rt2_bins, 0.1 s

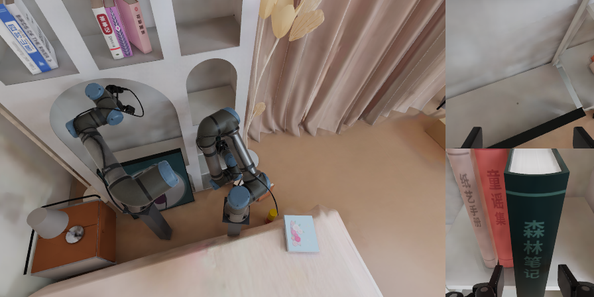R 481 -149 816, 77 33 -54, 39 -92 0, 56. L 373 375 1215, 46 1 -89, 2 -100 0, 88. Camera -476 -264 2142, 57 5 -82, 9 -100 0

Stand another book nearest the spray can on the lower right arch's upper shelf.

0 128 128 128 128 128 128 92 128 128 128 128 128 128 0
